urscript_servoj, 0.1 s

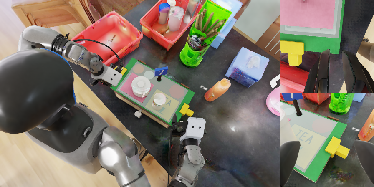R joints 51 -59 -33 -22 59 -1 31, 198 -281 178, 84 36 -41, 38 -93 -4, 71. L joints -90 54 -80 -32 -67 64 -13, 205 34 141, 6 -31 -95, -99 8 -9, 15. Camera -4 -202 809, 31 15 -94, 43 -90 -1
servoj([0.8879, -1.0214, -0.5790, -0.3778, 1.0285, -0.0132, 0.5447]) # right
rq_move(33) # right
servoj([-1.5702, 0.9450, -1.4011, -0.5640, -1.1675, 1.1182, -0.2256]) # left
rq_move(209) # left

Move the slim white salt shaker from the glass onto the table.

servoj([0.9884, -0.9710, -0.6097, -0.5193, 0.9603, -0.0550, 0.5761]) # right
rq_move(31) # right
rq_move(211) # left
